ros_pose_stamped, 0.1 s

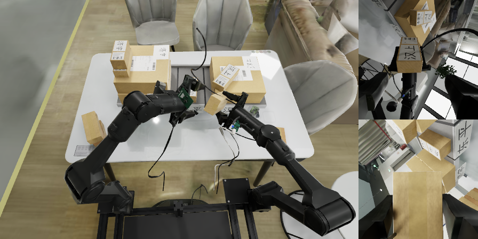R 307 -120 311, 80 56 -23, -50 40 -77, 62. L 234 -8 431, 45 -71 -55, 46 -34 82, 83. Camera -136 49 954, 50 0 -87, -1 -100 -1
right_pose: {position: {x: 0.3071, y: -0.1198, z: 0.3106}, orientation: {x: -0.541, y: 0.566, z: -0.091, w: 0.615}}
right_gripper: {position: 0.0618}
left_pose: {position: {x: 0.2336, y: -0.0079, z: 0.4312}, orientation: {x: 0.815, y: 0.329, z: 0.084, w: 0.469}}
left_gripper: {position: 0.0831}

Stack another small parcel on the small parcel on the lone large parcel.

right_pose: {position: {x: 0.3020, y: -0.1103, z: 0.3252}, orientation: {x: -0.548, y: 0.542, z: -0.079, w: 0.632}}
right_gripper: {position: 0.0508}
left_pose: {position: {x: 0.2385, y: -0.0232, z: 0.4061}, orientation: {x: 0.830, y: 0.336, z: 0.060, w: 0.441}}
left_gripper: {position: 0.0836}
